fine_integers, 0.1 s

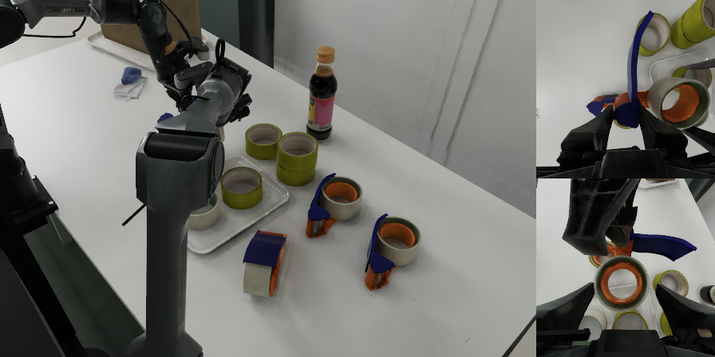R 365 105 145, 13 56 -82, 99 -15 5, 100. L 375 214 146, 18 -8 -98, -26 -97 3, 40. Camera -74 -582 749, 48 54 -69, 75 -66 0
36495,10507,14464,-20322,-17817,-6849,9959,37494,21389,14560,30446,-3926,2932,4033

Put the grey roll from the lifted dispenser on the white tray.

36374,12224,12928,-20131,-17809,-6973,9980,37305,21281,14472,30372,-3880,2776,0
